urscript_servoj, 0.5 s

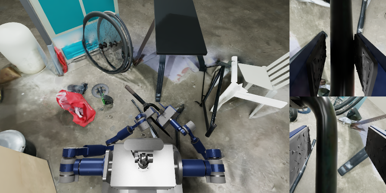R joints -81 67 63 -133 15 60 -15, 476 -113 441, 80 47 -37, 60 -66 45, 54. L joints -108 -122 153 -91 16 102 83, 431 -48 376, 44 -24 -87, -48 75 -45, 26. Camera -142 3 1584, 53 -1 -85, 1 -100 2
servoj([-1.4096, 1.1775, 1.0910, -2.3128, 0.2539, 1.0493, -0.2671]) # right
rq_move(96) # right
servoj([-1.8787, -2.1356, 2.6727, -1.5830, 0.2822, 1.7883, 1.4515]) # left
rq_move(178) # left

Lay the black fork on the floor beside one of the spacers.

servoj([-1.3948, 1.1447, 1.1404, -2.5249, 0.2982, 1.2584, -0.2227]) # right
rq_move(81) # right
servoj([-1.8631, -2.1144, 2.6881, -1.6151, 0.2910, 1.7692, 1.4565]) # left
rq_move(255) # left
